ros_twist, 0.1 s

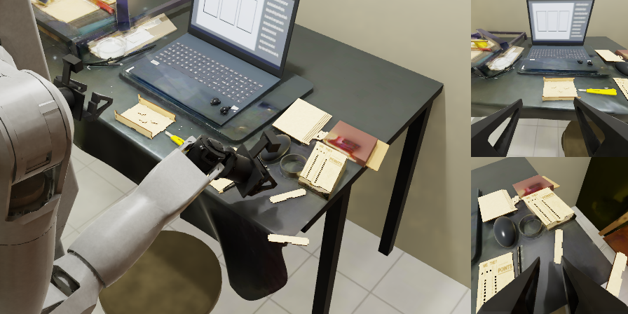R 536 -196 60, 69 -26 -67, -42 -90 -9, 35. L 438 262 130, 92 3 -40, 3 -100 -1, 89. Camera -237 -768 1025, 55 48 -68, 65 -76 -1

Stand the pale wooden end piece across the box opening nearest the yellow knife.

right_twist: {linear: {x: 0.001, y: 0.010, z: -0.051}, angular: {x: 0.06, y: -0.01, z: 0.07}}
right_gripper: {position: 0.036}
left_twist: {linear: {x: 0.000, y: 0.000, z: 0.000}, angular: {x: 0.00, y: 0.00, z: 0.00}}
left_gripper: {position: 0.089}
